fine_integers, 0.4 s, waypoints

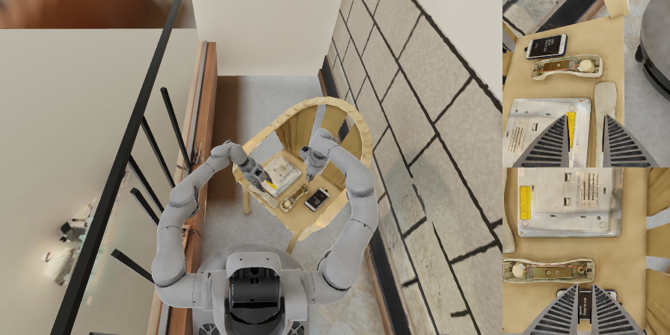R 597 -318 174, 4 0 -100, 68 -73 2, 16. L 576 -91 149, -5 -49 -87, -69 64 -33, 51. Camera -132 14 1352, 57 -2 -82, -2 -100 1
59672,-31778,17433,29106,11449,508,1641,57621,-9147,14927,10369,-26318,6700,5063

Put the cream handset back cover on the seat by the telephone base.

done
